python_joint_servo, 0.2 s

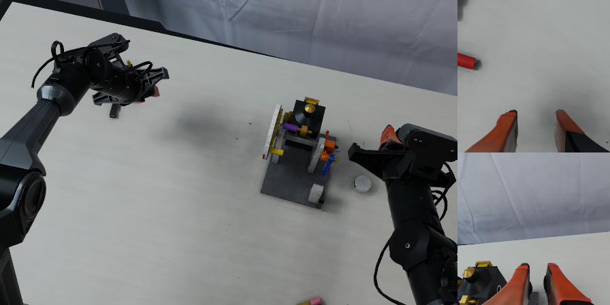R joints 12 87 -54 36 -5 -20, 448 -210 266, 92 13 -38, 4 -97 -22, 14. L joints 9 124 -97 -21 47 -13, 521 263 102, 41 -21 -89, 37 -85 38, 29. Camera 68 -32 895, 41 10 -91, 25 -97 0
right.servo_j([0.217, 1.515, -0.946, 0.631, -0.090, -0.357])
right.gripper.move(0.014)
left.servo_j([0.155, 2.165, -1.691, -0.362, 0.817, -0.223])
left.gripper.move(0.029)

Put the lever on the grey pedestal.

right.gripper.move(0.012)
left.servo_j([0.198, 2.216, -1.766, -0.224, 0.849, -0.120])
